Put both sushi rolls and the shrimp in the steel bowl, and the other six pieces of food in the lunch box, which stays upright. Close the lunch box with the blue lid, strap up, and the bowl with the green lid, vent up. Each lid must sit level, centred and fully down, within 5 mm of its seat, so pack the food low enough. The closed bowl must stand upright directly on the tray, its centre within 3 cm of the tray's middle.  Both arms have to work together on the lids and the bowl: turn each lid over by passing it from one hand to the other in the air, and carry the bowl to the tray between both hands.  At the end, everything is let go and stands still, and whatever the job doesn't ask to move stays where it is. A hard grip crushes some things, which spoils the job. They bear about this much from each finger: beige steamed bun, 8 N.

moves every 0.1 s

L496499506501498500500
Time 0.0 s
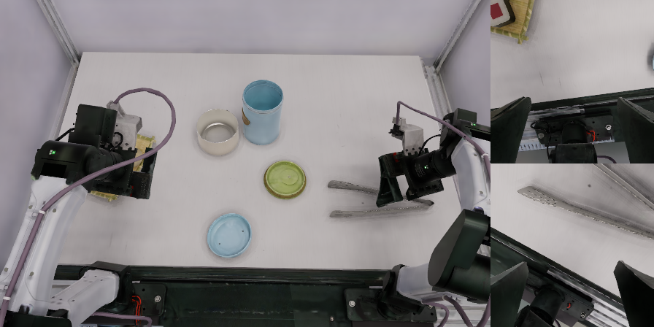C560 R589709346461590520588530537087 L438687343508587548599500485087

L491499511501497500500
L482497523502494500500
L476495534504492500500
L479491537507494500500
L480485543510495500500
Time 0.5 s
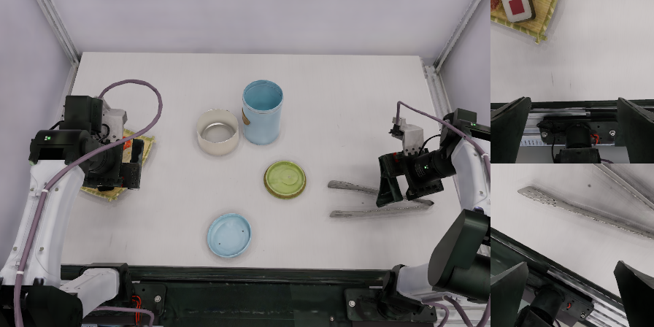C560 R589709346461590520588530537087 L429689348500590545600501497087

L480482547512495500500
L476481551512494499500
L482484541511496499500
L482484541511496500500
L481483542511496500500
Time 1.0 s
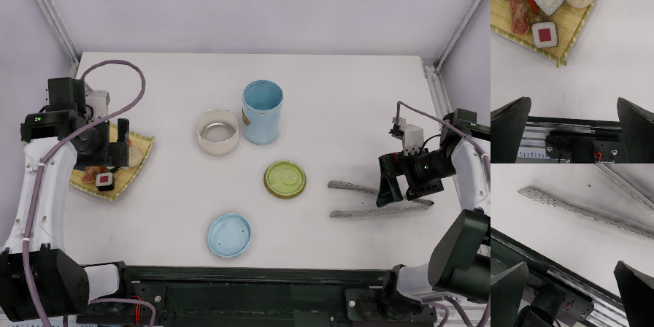C560 R589709346461590520588530537087 L421688360496587548600502506087

L476481549512494500500
L480484541510495500500
L480485541510495501500
L479483542511494501500
L474481547512492501500
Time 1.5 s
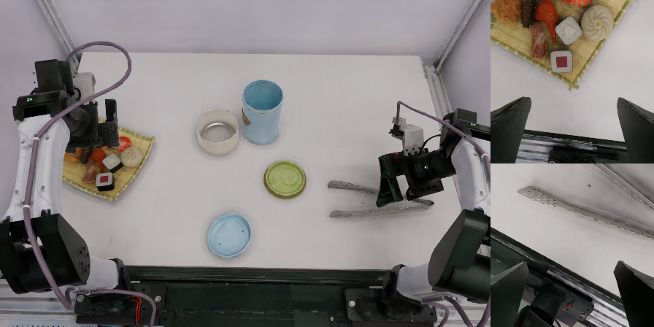C560 R589709346461590520588530537087 L415687370492586551599502513087

L477483540511493501500
L479484536510493501500
L482483533509493501500
L481482533510493501500
L482484531509493501500
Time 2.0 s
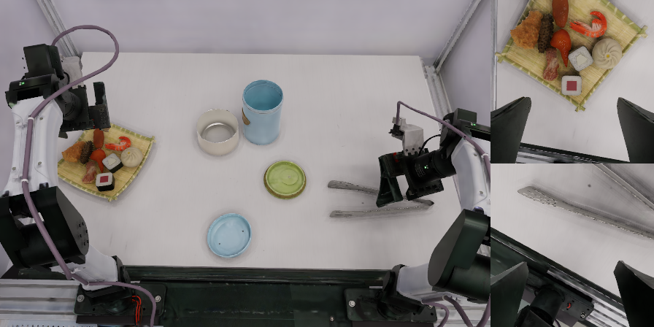C560 R589709346461590520588530537087 L407686381488583554598501521087

L484486526508494501500
L487485523508495501500
L489485522508495501500
L489485520508495501500
L489485520508495501500
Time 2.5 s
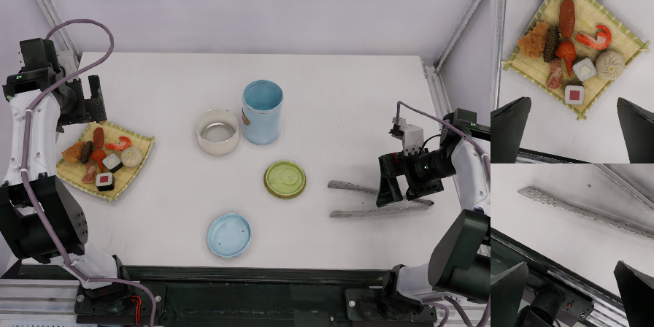C560 R589709346461590520588530537087 L404685385486582555597501525087

L488486520508495501500
L489486520508496501500
L491486518507497501500
L493486516507497501500
L494486514507497501500
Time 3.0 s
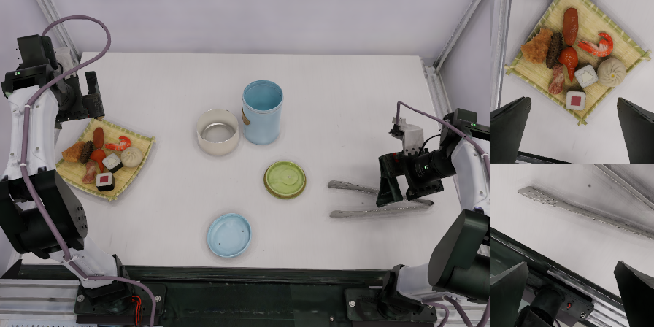C560 R589709346461590520588530537087 L403685387484582555596501526087

L494486512507497501500
L494486512507498501500
L494487512507498501500
L495488511506498501500
L497492508504499501500
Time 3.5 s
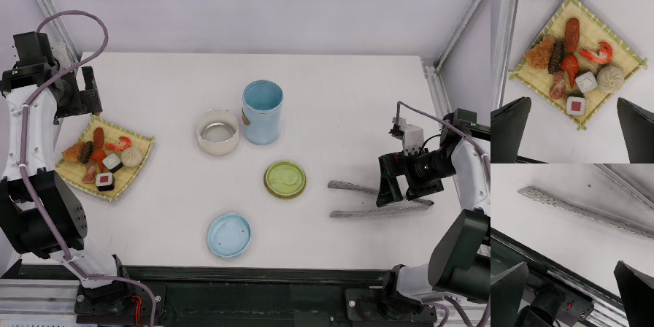C560 R589709346461590520588530537087 L401682389483579559596500528087

L499496504
hold
hold
L500502499
hold
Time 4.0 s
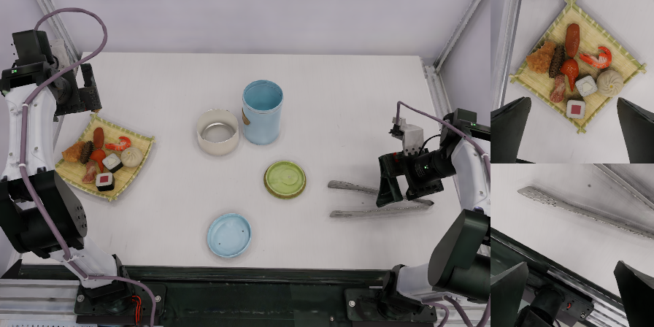C560 R589709346461590520588530537087 L401682390482578560596500529087

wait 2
L502506495499501499494
L503512491499502499494
L506524483497504499481
L508535474496505499485
L509529473497506499489
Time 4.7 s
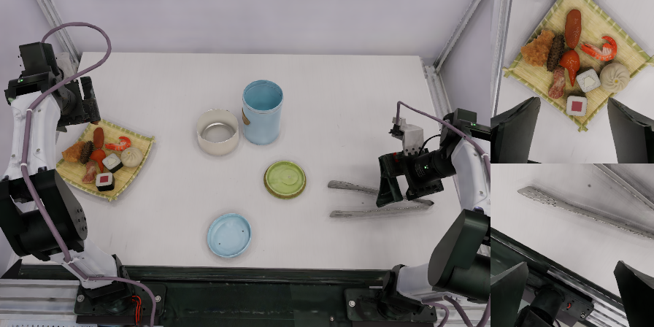C560 R589709346461590520588530537087 L402691386484582555596500528067

L510524474499507500490
L510522477501509500490
L511527475501509500493
L509521480500508500500
L508518484501508500500
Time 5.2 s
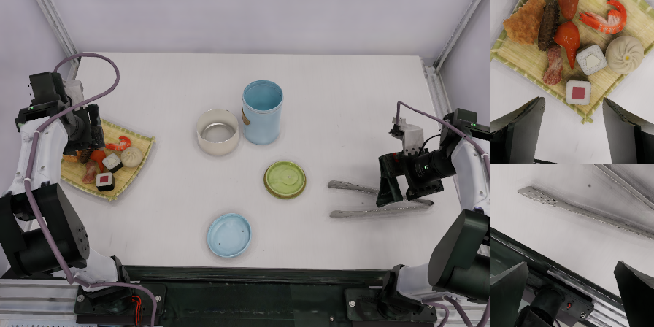C560 R589709346461590520588530537087 L404701377487584553597501523058

L507515487501508500500
L508517485501507500500
L508516484500507499500
L508512486500506499500
L507509489501506499500
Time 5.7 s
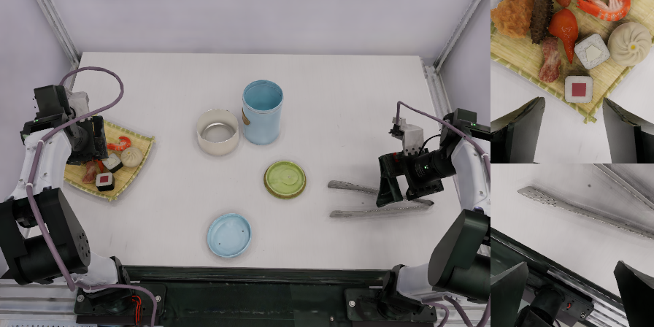C560 R589709346461590520588530537087 L405706373489584552598501520058

L506508489501505499500
L507509489501505499500
L507509489500505499500
L507509489500505499500
L507508490500505499500
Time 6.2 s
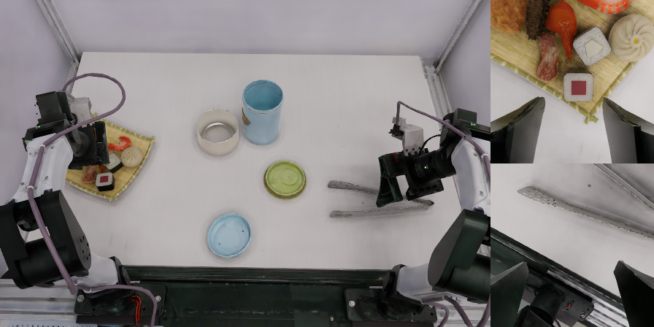C560 R589709346461590520588530537087 L406709372490585552598500518058

L506506490500505499500
L506504492500504499500
L505502493501504499500
L506502493501504499500
L506502493500504499500
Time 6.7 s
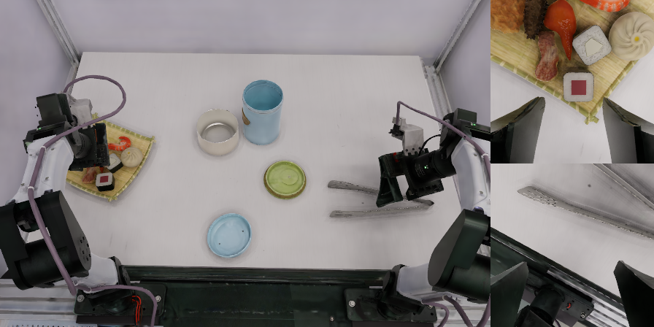C560 R589709346461590520588530537087 L406710371491585553599500517058

L506503492500504499500
L505502493
L503502495
L502501498
hold
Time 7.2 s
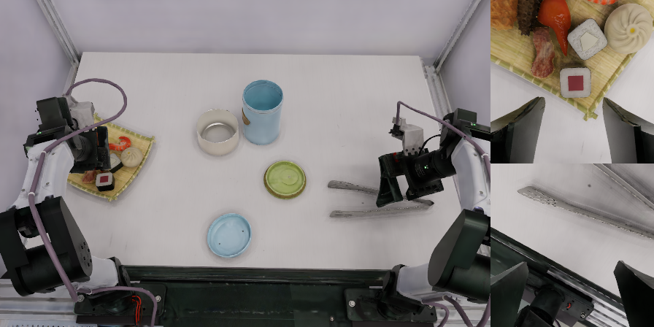C560 R589709346461590520588530537087 L407710370493584553599500514058

L500502499
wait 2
L500508499
L501515498
L501525498
L500527501
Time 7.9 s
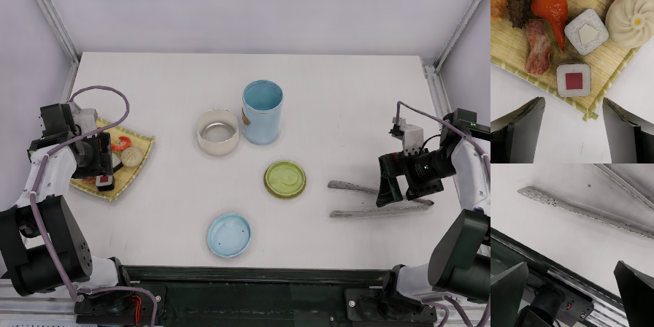C560 R589709346461590520588530537087 L408715367494586551599499513058

L499525505
L498520508
L498517508
L499515507
L499514507
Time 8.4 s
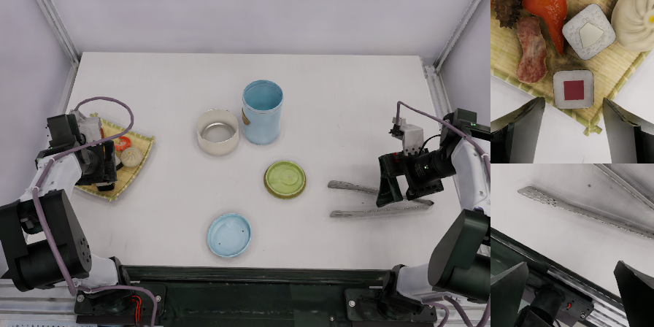C560 R589709346461590520588530537087 L408722367493585552599499513058

L499513506
L499513505
L499511505
L500511504
L500511504
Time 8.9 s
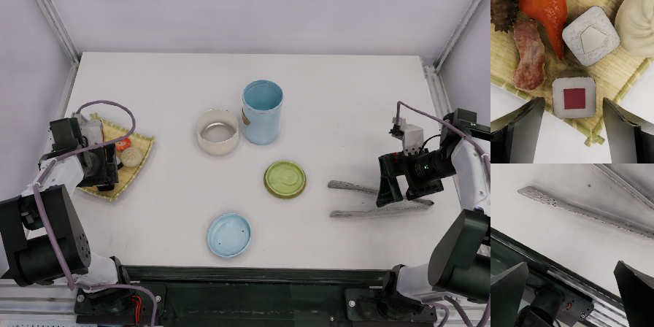C560 R589709346461590520588530537087 L408725368493584553599500513058

L500509503
L500507503
L500505503
L500504503
L500505502
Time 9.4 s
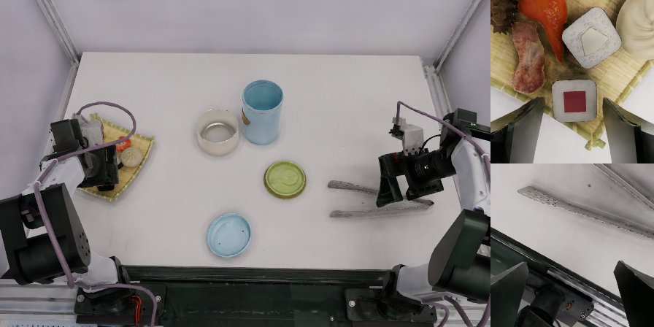C560 R589709346461590520588530537087 L408726368493584554599500513058

L500505502
L500504502499499500494
L500502501500499500494
L500500501500499501487
L499499501500498501487
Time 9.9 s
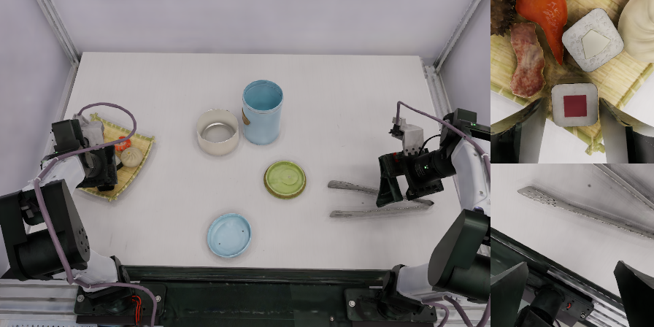C560 R589709346461590520588530537087 L408727369493585553599500513046

L499499500500498501487
L499499500500499500487
L500500500500499500487
L500500500500500500494
L500500500500500500494
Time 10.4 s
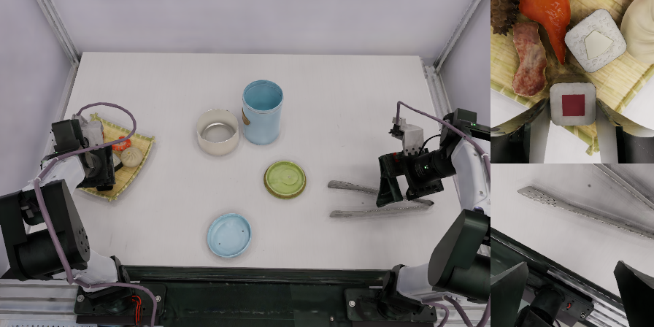C560 R589709346461590520588530537087 L407727368492585553599500515040

L501500500500500500494
L501500500500500500504
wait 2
L500496500
L500493500
L503482501
L505471503
L516461510
L525453518
L534458522502500499500
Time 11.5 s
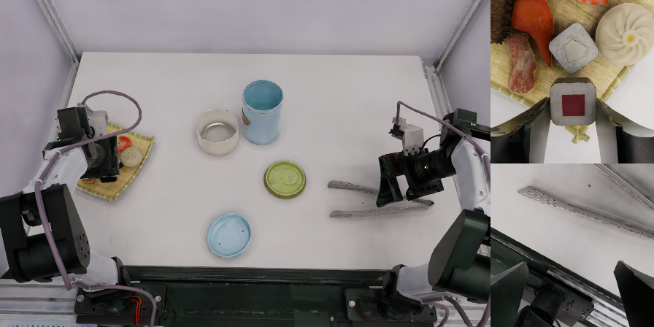C560 R589709346461590520588530537087 L411720371493585553599500513040

L536468520
L535476517499497498500
L534481518498496498500
L534484520498496498500
L534485521498496498500
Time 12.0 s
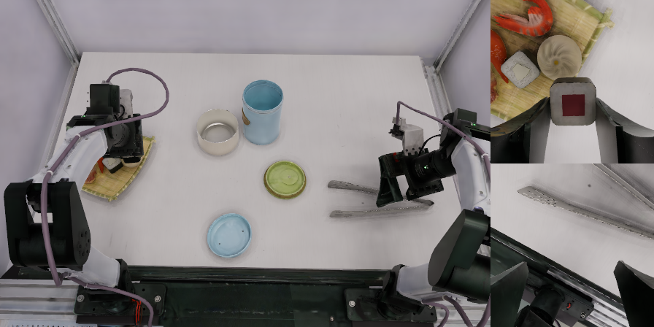C560 R589709346461590520588530537087 L429711381497584554599497510040

L534484522498496498500
L534484522499496499500
L534485523499496499500
L534488522499496499500
L534490522499496499500
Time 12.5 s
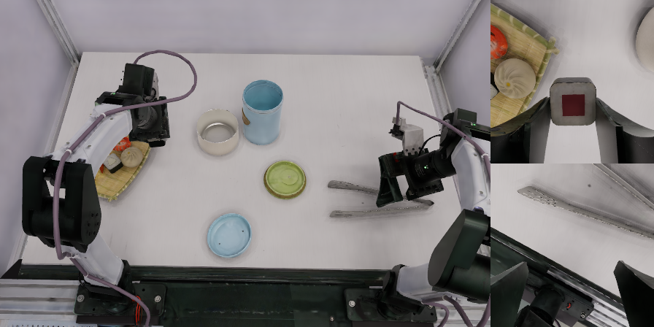C560 R589709346461590520588530537087 L443708390498584554599495510040

L534491522499497499500
L534492522499497499500
L534492523499497500500
L535493524499497500500
L535495523499497500500
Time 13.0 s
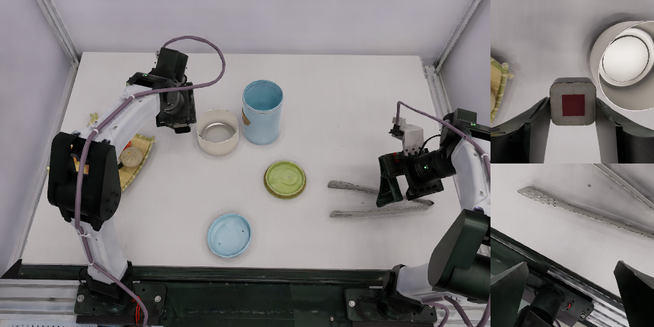C560 R589709346461590520588530537087 L459707400500584554599493510040

L533496522
L528496518
L520496514499497500500
L515497511
L510498509
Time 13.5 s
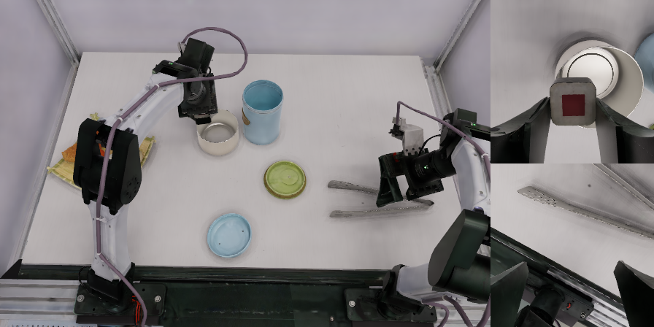C560 R589709346461590520588530537087 L472708408501584554599491511040

L509499509
L509499507
L507499505
L506498505
L502496505
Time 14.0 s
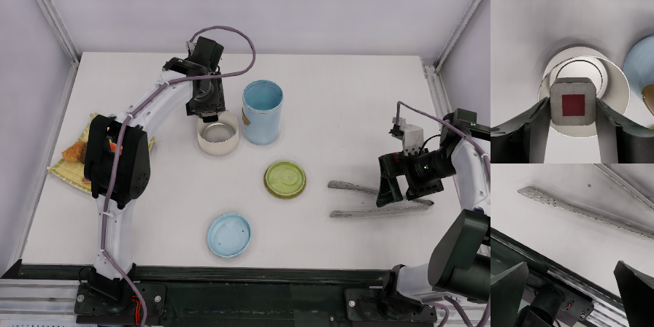C560 R589709346461590520588530537087 L476709410501584554599491512040

L501498504
L500500504
L501501504
L501500504
L501497504
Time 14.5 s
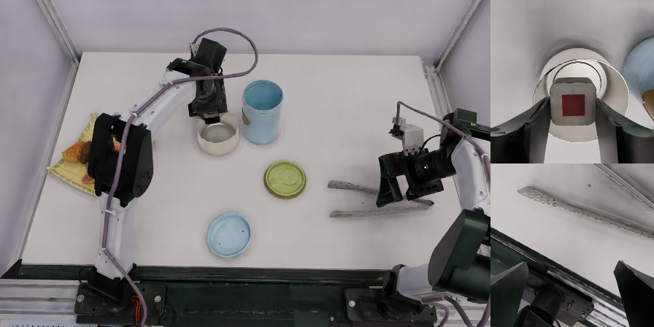C560 R589709346461590520588530537087 L477711410501585552599492512040

L500494504
L499493505
L499493504
L499493504
L498494503
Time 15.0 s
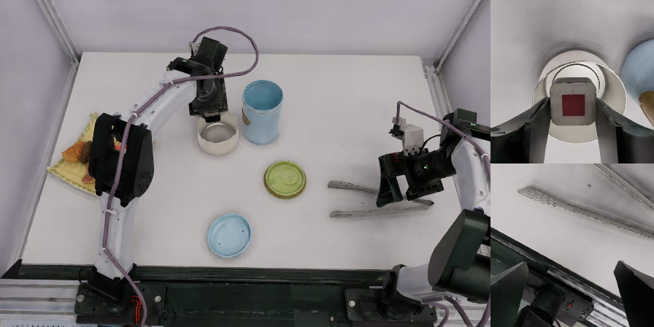C560 R589709346461590520588530537087 L477711411500584553599492512040

L498497501
L498500499
L498502498
L499502499
hold
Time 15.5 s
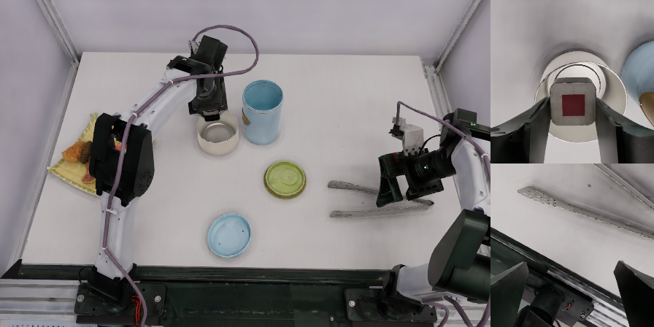C560 R589709346461590520588530537087 L477710411499584554599493513040

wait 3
L503502500
L506504499501501499500
L509515498
L511526498
L509539498
L505548498
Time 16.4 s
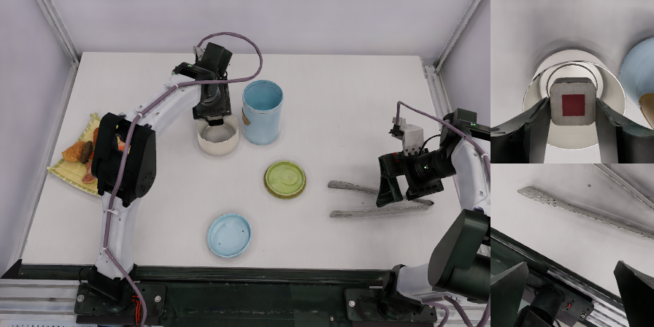C560 R589709346461590520588530537087 L480716410500585553599493511040

L502545501
L501537503
L502524505503499498500
L502514505503499498500
L501509503503499498500
